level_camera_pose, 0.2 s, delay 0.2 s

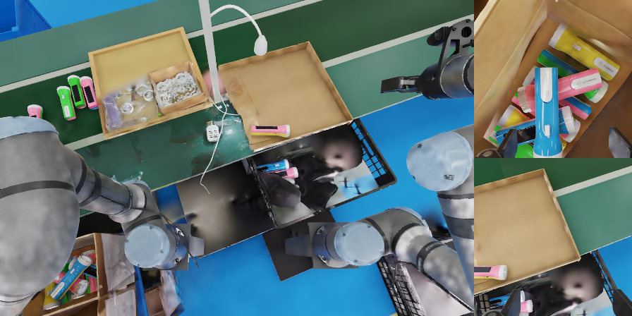R 410 512 379, 0 87 49, 100 1 -1, 88. L -674 876 -99, 4 100 -9, -80 8 59, 88. Camera 954, -1 94 35, 100 1 0
R602628345500587549600501499088 L331719225504600491420508559088

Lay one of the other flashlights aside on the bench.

L339741225507599492420511559088
